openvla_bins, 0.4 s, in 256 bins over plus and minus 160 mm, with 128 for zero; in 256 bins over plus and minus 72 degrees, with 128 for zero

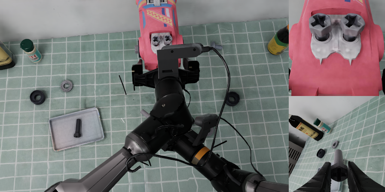R 38 71 825, -71 -54 46, 59 -8 80, 18. L 45 -80 772, -6 -52 86, 100 -7 2, 99. Camera 953, 0 -32 -95

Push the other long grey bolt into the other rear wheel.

128 128 128 128 128 128 13 128 128 128 128 128 128 227
